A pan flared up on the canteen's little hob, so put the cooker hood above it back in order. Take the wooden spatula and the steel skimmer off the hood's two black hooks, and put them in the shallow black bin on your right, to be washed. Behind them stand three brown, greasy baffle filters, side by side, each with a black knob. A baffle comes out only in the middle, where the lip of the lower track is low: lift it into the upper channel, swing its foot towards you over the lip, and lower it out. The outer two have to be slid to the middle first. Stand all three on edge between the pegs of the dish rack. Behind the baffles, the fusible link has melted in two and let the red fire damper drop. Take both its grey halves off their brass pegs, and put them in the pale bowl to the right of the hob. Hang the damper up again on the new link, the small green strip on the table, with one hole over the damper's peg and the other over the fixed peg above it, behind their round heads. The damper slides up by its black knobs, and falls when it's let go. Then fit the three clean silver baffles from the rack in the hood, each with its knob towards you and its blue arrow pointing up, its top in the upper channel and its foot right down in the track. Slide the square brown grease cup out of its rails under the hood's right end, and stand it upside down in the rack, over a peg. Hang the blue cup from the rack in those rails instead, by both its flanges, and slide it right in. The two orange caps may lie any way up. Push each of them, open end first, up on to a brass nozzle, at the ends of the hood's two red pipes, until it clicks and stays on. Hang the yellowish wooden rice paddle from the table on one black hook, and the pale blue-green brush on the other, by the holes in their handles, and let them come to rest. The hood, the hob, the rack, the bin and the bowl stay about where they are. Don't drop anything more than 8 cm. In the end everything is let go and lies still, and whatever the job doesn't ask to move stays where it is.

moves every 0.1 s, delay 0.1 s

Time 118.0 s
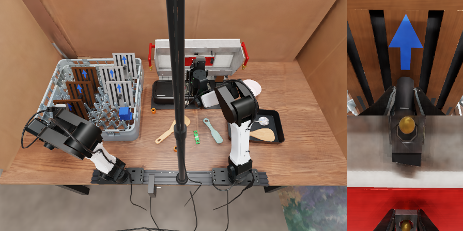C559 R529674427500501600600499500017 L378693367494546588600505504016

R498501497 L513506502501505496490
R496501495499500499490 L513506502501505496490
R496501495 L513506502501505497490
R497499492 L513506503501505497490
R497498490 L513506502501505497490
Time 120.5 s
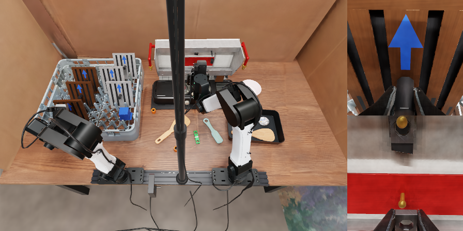C559 R530674421500502600600499500017 L378693367494546588600505504016

R499496501 L513506502501505497490
R499497501 L513506502501505496490
R499497501 L513506502501505496490
R499497501 L513506502501505497490
R499497501 L513506503501505497490
R499497501 L513506502501505497490
R499498501 L513506502501505496490
L513506502501505496490
L513506502501505497490
L513506502501505497490
L513506502501505496490
R501498486 L513506502501505496490
R501496473499500501490 L513506502501505497490
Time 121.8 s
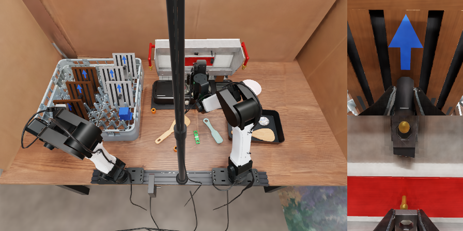C559 R529673421500501600600499500017 L378693367494546588600505504016

R510499461497500502490 L512506502501505497490
R518506458495501502490 L513506502501505497490
R522513465494502502490 L513506502501505497490
R529519478492501503490 L513506502501505496490
R536523489490501504490 L513506502501505496490
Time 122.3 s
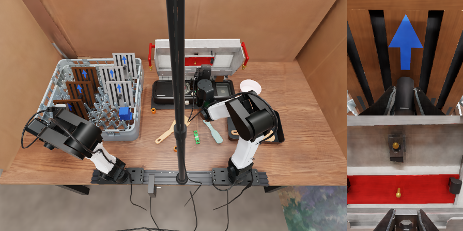C559 R532668408500502600600502500017 L378693367494546588600505504016

R543525495490500506490 L513506502501505497490
R535522497492499505490 L513506502501505497490
R532525494491497505490 L513506502501505497490
R533528492489496505490 L513506502501505496490
R540530491487497506490 L513506502501505496490
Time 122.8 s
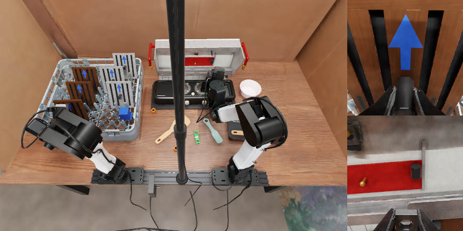C559 R547672406503510599600507496017 L378693367494546588600505504016

R528524492490496506490 L513506502501505497490
R525525489490495506490 L512506503501505497490
R528529486488495505490 L513506502501505497490
R536533484487495505490 L513506502501505496490
R526527486490495504490 L513506502501505496490
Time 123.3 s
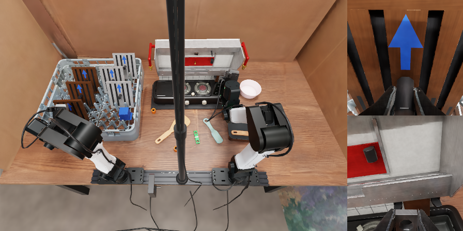C559 R562677403503521598599513495017 L378693367494546588600505504016

R525523487489494504490 L513506502501505497490
R529522487488493504490 L513506502501505497490
R537517488489493503490 L513506502501505496490
R523510492494493502490 L513506502501505496490
R516508496494492501490 L513506502501505497490
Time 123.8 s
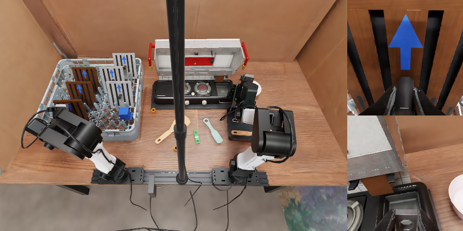C559 R577684398501535594598518492017 L378693367494546588600505504016

R516511497491492501490 L513506503501505497490
R524514496489493500490 L513506502501505497490
R526515496489493499490 L513506502501505496490
R529513504488493499490 L510503503501505497490
R532511512487494500490 L506499504502505498490
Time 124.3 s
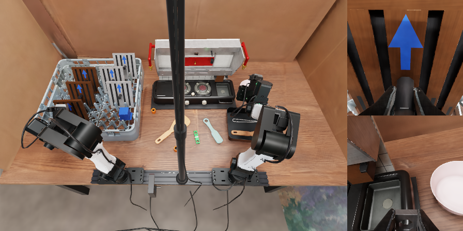C559 R588687396496549587598519494017 L378693367494546588600505504016

R535508518487494500490 L502495505502505499490
R527506515491495500490 L501494505502505499490
R520509513491496499490 L500492505502505500490
R514513510489497500490 L499490504503505501490
R516515512488499500490 L499490505503505502515
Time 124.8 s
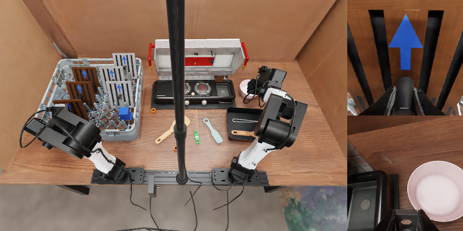C559 R599686402494563578598518494017 L378694367496547588600503503016

R519515512487501499490 L500490505503505502515
R526516517483504498490 L500476498506506505513
R532516523480507498490 L499459493509507508500
R527515520486506498490 L497455495510507510500
R524518515485507497490 L497445492510507512500
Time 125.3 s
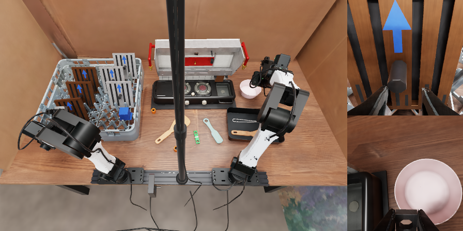C559 R606686409495577563598516487017 L379694363499549587600499502031

R521523510480508498490 L500444486509506510500
R518522510485507498490 L498451490508506511500
R515525509485508497490 L503448493505501510500
R512527505480510497490 L511447492500496506500
R510524506485508498490 L507453494500496506500
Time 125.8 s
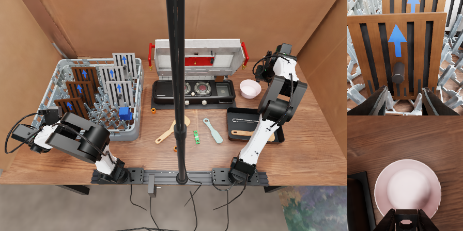C559 R612687412502589546597510477017 L381684357499549587600499502031

R509527505489508497490 L509461506502493506500
R508529500489508498490 L518471516503491503500
R507531500488508498490 L532476522504488499500
R505530500490506499490 L528486516503489494500
R503536498492504501490 L524487515502486493500
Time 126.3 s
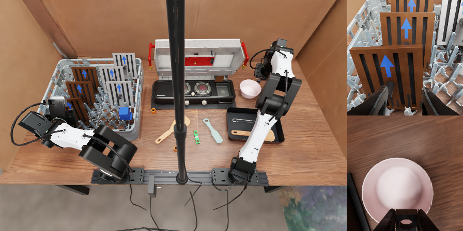C559 R614691415509594534595502468017 L389671360487547587599508510031

R502540496493503502490 L523483518501485495500
R501546495493502502490 L527477521502483497500
R500547493492502503490 L517480513502484498500
R498551491491501503490 L514480509504481497500
R498549492492501503490 L514479507505481498500
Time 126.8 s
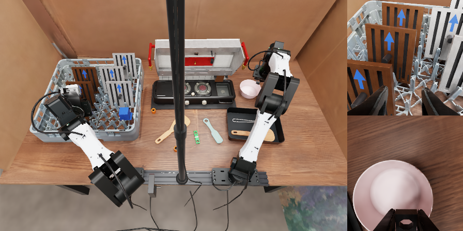C559 R616696416511594532594500466017 L401666368478548585597505523031

R498547492493501503490 L516476507507482498500
R497545492492501503490 L509478503507483498500
R497546491492501503490 L501482499505487499500
R497547492493501503490 L497484498505491500500
R497546491493501503490 L497483498505495501500
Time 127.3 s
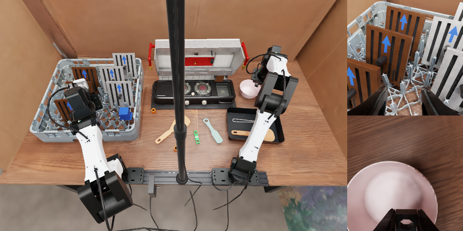C559 R616702417512594532594500466017 L407663370466547582593502537031

R497545490492501504490 L500483500505498501500
R497541490492501503490 L502483501505500501500
R497540491494500503490 L503483501505501501500
R498539492495500502490 L503484502504501501500
R497540492494499503490 L503487502503501501500
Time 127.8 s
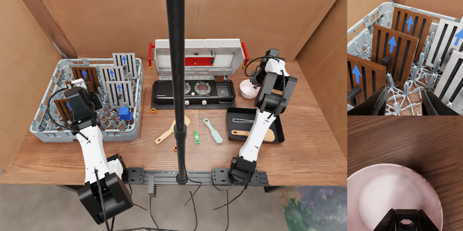C559 R616706417512594532594500466017 L406662369463545581591501541031

R497538491494499503490 L502490502
R497536491493499503490 L500495500
R496535489493500503490 L500498500
R496533489493500503490
R496532489493499503490
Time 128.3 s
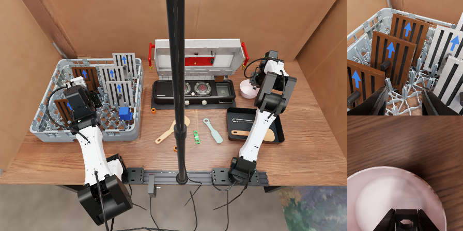C559 R617709418512594533594500466017 L407659370463543582592501540031

R496531490493499503490
R496531490493499503490
R497527490494500502490
R498517493497500502490
R499505499
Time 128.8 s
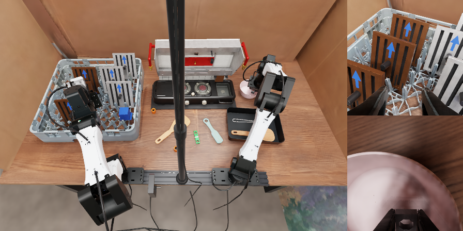C559 R616716415510596527594500466017 L407659370463543582592501540031

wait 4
R501499501
hold
R501499500500500500514
R501499500500500500511
R501499500500500500507
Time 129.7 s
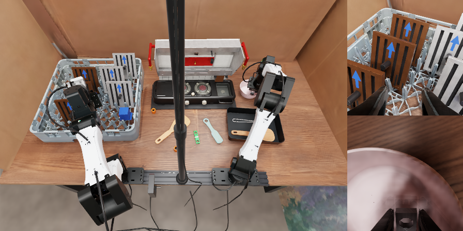C559 R615717415510596527594500466024 L407659370463543582592501540031

hold
hold
hold
R502478504502500499500
R502457508504500498500
R503446509505500498500
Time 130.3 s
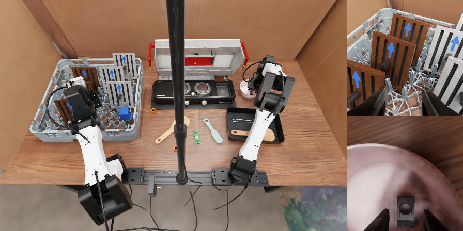C559 R615716414509596526594500466028 L407659370463543582592501540031

R504441509507500497500
R502436505506500498500
R501429503507500498500
R502419500511499498500
R502414494513499499500
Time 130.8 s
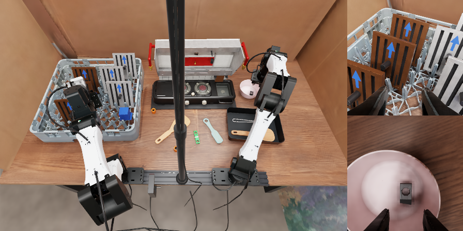C559 R615703414508597524594500466028 L407659370463543582592501540031

R493418483516497501516
R486425474519496501516
R471436465521493501508
R459445461521491500500
R457459463520490500500
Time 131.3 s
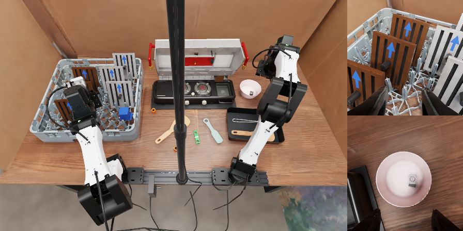C559 R610676406508589544596506471043 L407659370463543582592501540031

R459469466519491500500
R463480473515492500500
R462489474515493500500
R460493475518493499500
R468495479513495500500
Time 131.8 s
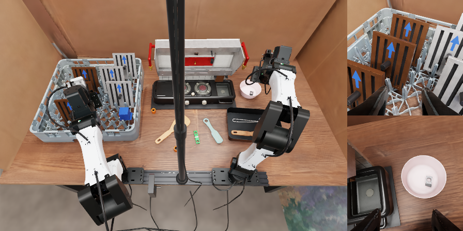C559 R596667395507574567598507482043 L407659370463543582592501540031

R469497483514496498500
R470500489518497496500
R463505489519497496500
R463504493519499497500
R463504500518500498500
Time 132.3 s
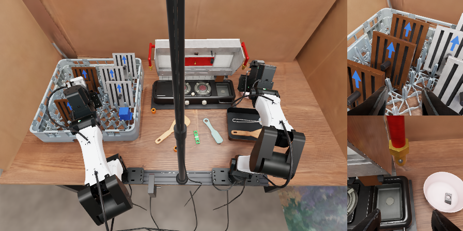C559 R582667393503553585600503494043 L407659370463543582592501540031

R464507504517501499500
R478506501511503500500
R480505502509504500500
R476501506512504500500
R475500506511503500500
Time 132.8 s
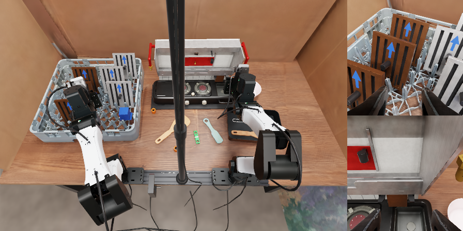C559 R567666397501529596600500499043 L407659370463543582592501540031

R475503504509504501500
R473499505511504501500
R469497505512503501500
R470499504511504501500
R470498503511504501500
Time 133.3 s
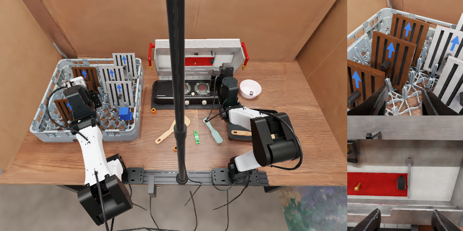C559 R551662402497508600600499503043 L407659370463543582592501540031

R469496503511504501500
R479496502508504500500
R478492503509505500500
R472483505513504501500
R466483505513503501500
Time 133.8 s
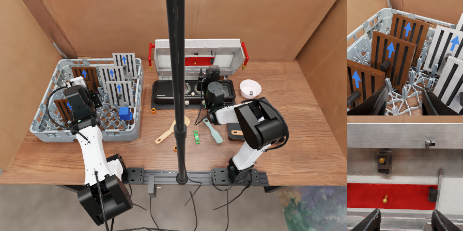C559 R537662404497493600600499503043 L407659370463543582592501540031

R479490515508504500500
R493492526505504499500
R501489532503504500500
R503486533503502502500
R505486533502502502500
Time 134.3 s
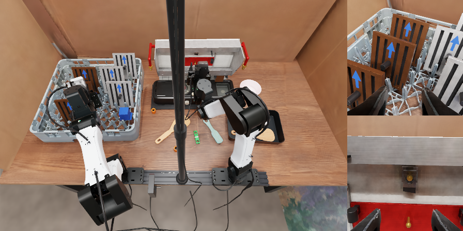C559 R528660413498484599600498502043 L407659370463543582592501540031

R504489532
R502492528
R502492526
R502494517
R502494515
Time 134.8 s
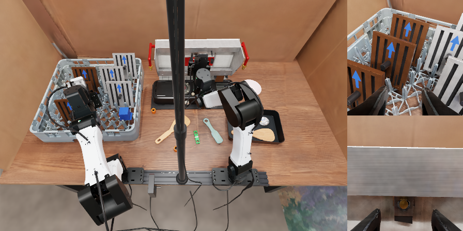C559 R529658424500484599600498500043 L407659370463543582592501540031

R501494515
R502494517
R503495511
R503495507
R502498502
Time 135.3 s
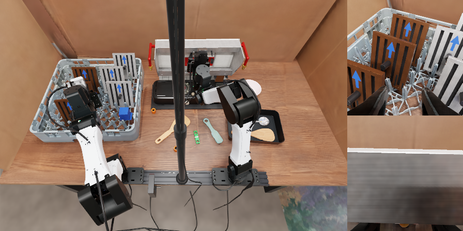C559 R529657429499483599600498500043 L407659370463543582592501540031

R501500500
R500502498500500501500
R499504496
R499506495499500501500
R500508495
R501508495
R500506496
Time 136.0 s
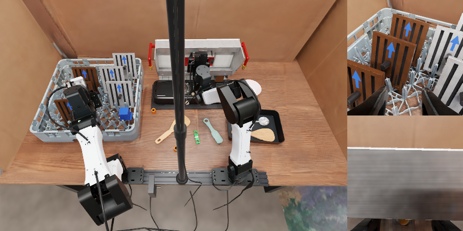C559 R529658428499483599600498500043 L407659370463543582592501540031

R500505496
R500504497
R499504497
R499503497
R499501498
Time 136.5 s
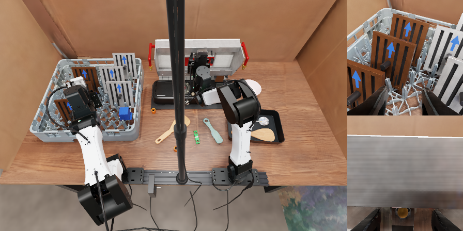C559 R530659428499484599600497500043 L407659370463543582592501540031

hold
hold
hold
R501499499500500500466
R500499499500500500466
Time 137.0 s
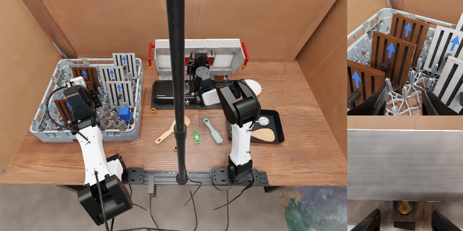C559 R529659428499484599600498500034 L407659370463543582592501540031

R500499500500500500484
R500498500500500500493
R500498500500500500493
R500498500500500500493
R500498499
R500498498499500499490
R500497495
R500495492
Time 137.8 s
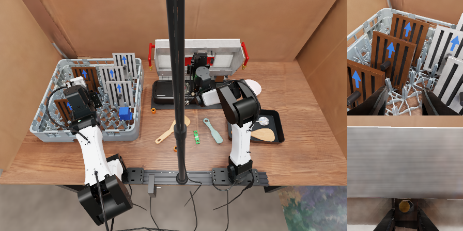C559 R529660427499484599600498500017 L407659370463543582592501540031

R500495492501500499490
R501496491
R501497490
R501497491
R501497491
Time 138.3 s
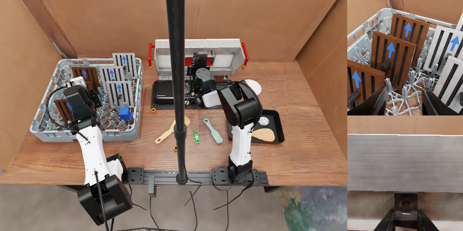C559 R529659425499485599600498501017 L407659370463543582592501540031

R502495490501500500490
R502492491
R502487493503501501490
R502485496504501501490
R502486497503501501490
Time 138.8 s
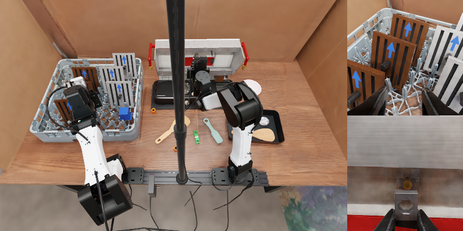C559 R529662422499487599600497501017 L407659370463543582592501540031

R502487497
R502488497
R501490498
R500495499
hold
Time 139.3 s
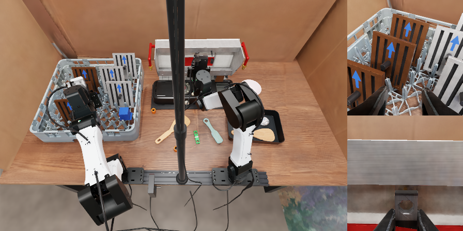C559 R529659422500485599600498500017 L407659370463543582592501540031

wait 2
R501502487
R501504473
R504509464499501501490
R508513463497502502490
R510515470496503503490
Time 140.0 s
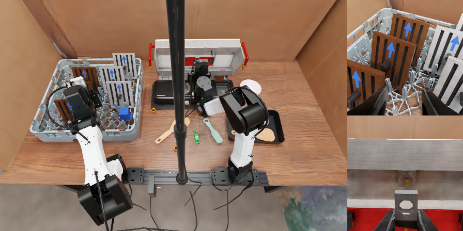C559 R529659414499484599600499501017 L407659370463543582592501540031

R521517485494505504490
R531519497492506505490
R539523503489507505490
R535519505491506505490
R536516502493504506490
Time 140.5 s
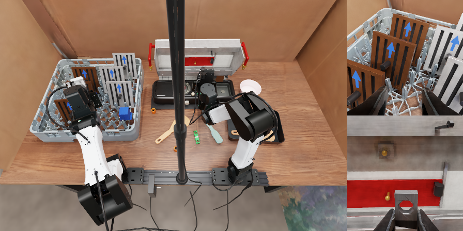C559 R537667406506495600600500494017 L407659370463543582592501540031

R538516500492503507490
R543519500490503507490
R531513500493501506490
R529513498494500507490
R531517495492499506490
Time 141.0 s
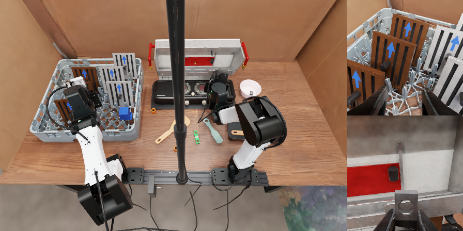C559 R553671404513505599599505486017 L407659370463543582592501540031

R539520494490500507490
R528515496493499506490
R526514494492498507490
R528518492490498507490
R536519489489499508490
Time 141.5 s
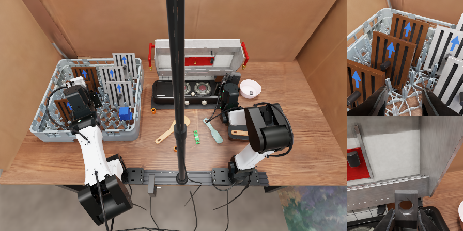C559 R566677401516517597598508482017 L407659370463543582592501540031

R524514493493498507490
R524510496492497508490
R529509497489497508490
R533502500490497508490
R524494505494497508490
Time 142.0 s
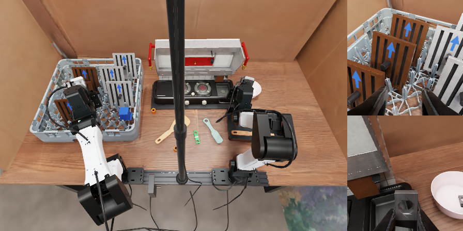C559 R581684395517535592596513477017 L407659370463543582592501540031

R517495507494496507490
R515501505491496507490
R517503505491497506490
R524497513490498507490
R532495520487499508490
